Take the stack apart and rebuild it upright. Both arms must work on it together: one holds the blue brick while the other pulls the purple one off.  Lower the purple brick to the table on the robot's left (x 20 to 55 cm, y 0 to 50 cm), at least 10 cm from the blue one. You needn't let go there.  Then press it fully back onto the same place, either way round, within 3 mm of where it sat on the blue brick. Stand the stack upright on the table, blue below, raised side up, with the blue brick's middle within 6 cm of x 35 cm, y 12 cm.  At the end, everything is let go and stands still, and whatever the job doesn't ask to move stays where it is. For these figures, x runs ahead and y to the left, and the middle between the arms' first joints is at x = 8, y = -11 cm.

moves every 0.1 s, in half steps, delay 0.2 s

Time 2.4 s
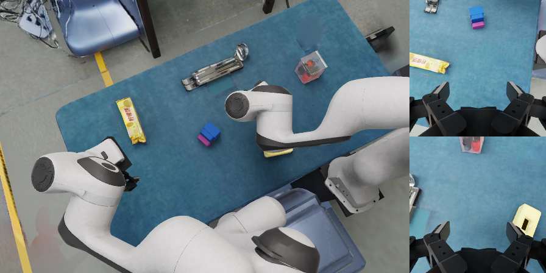C574 R545769352535587536562507422085e621650302 L442733292527594523560502420085e529651222

R425544476507498483500
R415548473511496481500
R429542475508498485500
R427546475509498483500
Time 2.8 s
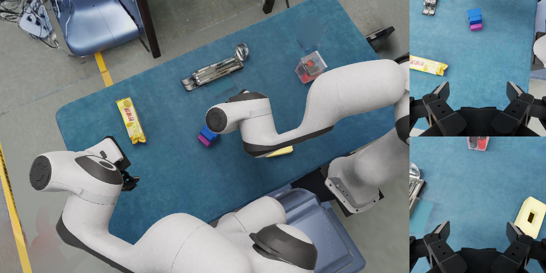C574 R536773349540582540565506424085e610654315 L442733292530593522559500419085e528650223

R424548478511498481500
R416550479513498480500
R430544481510500485500
R428548479511498483500
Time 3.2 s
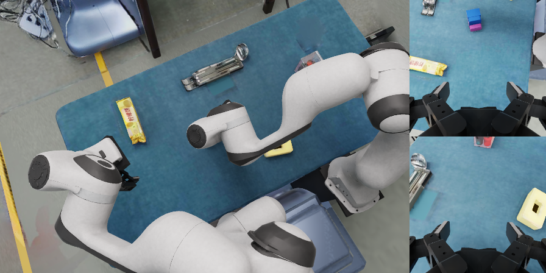C574 R526778344544578545568504427085e598663323 L442733292530593522558500419085e527650224

R426546481513498484500
R418546479515496480500
R432540483515498484500
R430542481515498484500
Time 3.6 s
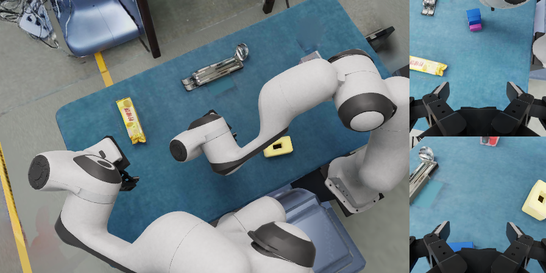C574 R516784340548572550570502429085e585673325 L442733292530593522559500419085e527650224

R434542484515498484500
R433538486514498486500
R439534487512498486500
R451528490510498487500
